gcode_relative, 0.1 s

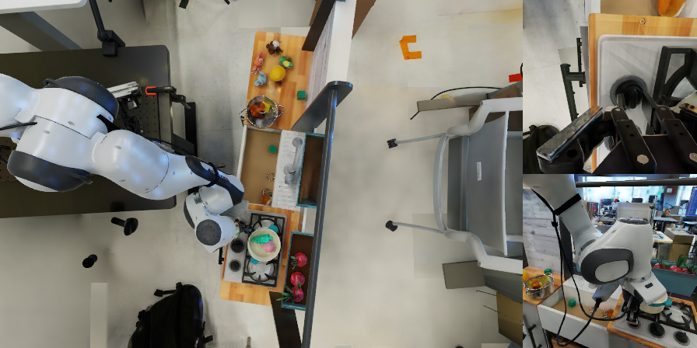R 571 -358 44, 14 -11 -98, 98 -10 15, 22. Camera 660 -190 1092, 0 4 -100, 100 -2 0

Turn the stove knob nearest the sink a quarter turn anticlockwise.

G91 G1 X0.0 Y0.0 Z0.0 A0.0 B0.0 C0.0 S20.0
